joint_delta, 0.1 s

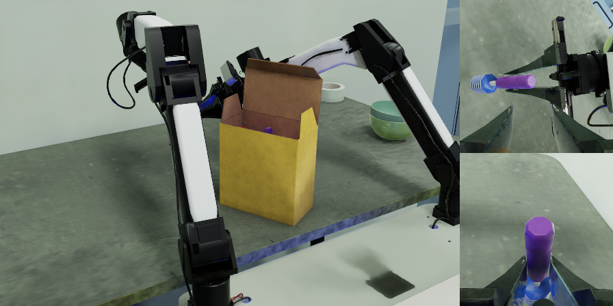R joints 25 126 98 0 -34 -38, 522 32 154, 43 80 -42, 90 -32 31, 17. L joints -12 117 116 -52 41 1, 482 91 243, 30 -73 -61, -53 -66 53, 31. Camera -640 667 592, 78 -49 -38, -53 -85 0

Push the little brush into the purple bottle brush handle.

R500500500500499500483 L485485472539467696501
